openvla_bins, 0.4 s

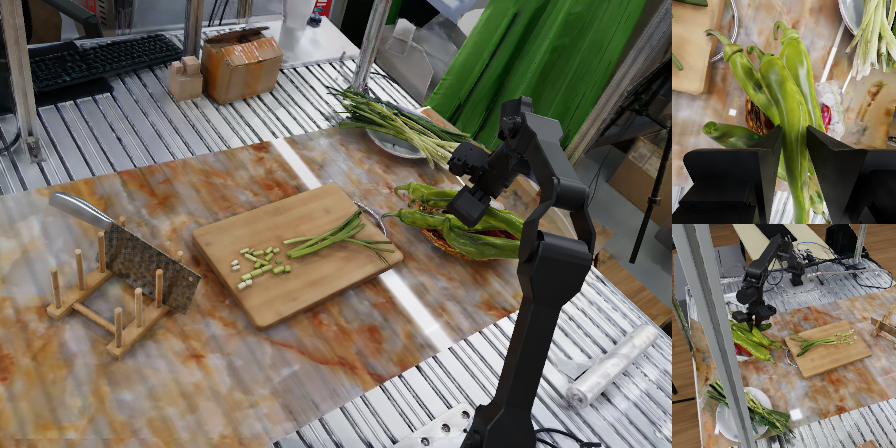R 262 -42 1113, -22 41 88, 62 -64 45, 21. Camera 804, 23 -68 -69

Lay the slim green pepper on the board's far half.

82 104 117 146 100 106 45
